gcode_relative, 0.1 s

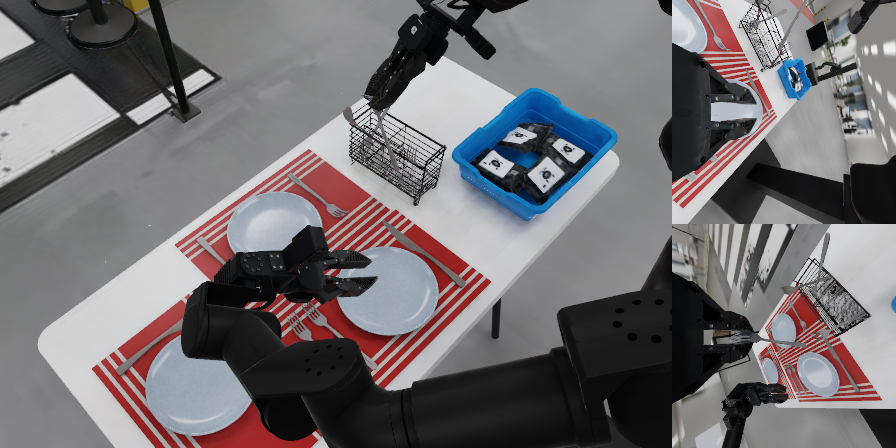R 598 -33 315, 20 63 -75, -87 47 15, 21. L 416 165 163, -31 -82 -49, -88 44 -18, 29. Camera 38 577 1059, 44 -40 -80, -68 -73 -1

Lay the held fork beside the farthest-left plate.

T1 G91 G1 X-3.4 Y2.9 Z-1.5 A1.1 B0.7 C-0.2 S0.0
T2 G91 G1 X3.2 Y-6.7 Z1.5 A-1.9 B3.1 C2.2 S34.5
